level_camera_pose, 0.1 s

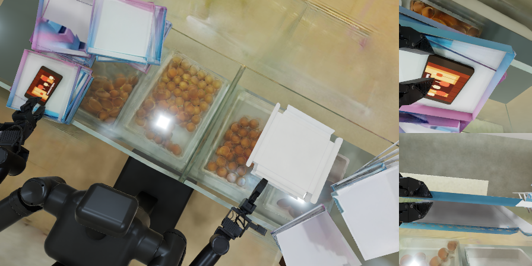R 299 1251 -167, 60 21 77, -4 97 -23, 6. L -705 1216 186, 0 77 64, 2 -64 77, 43. Camera 1325, 0 100 4, 100 0 0
R575813208560521577496597477006 L324804297500577564502436577043

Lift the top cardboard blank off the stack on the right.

R575809210571518568496597478012 L324803295501576564500436576044
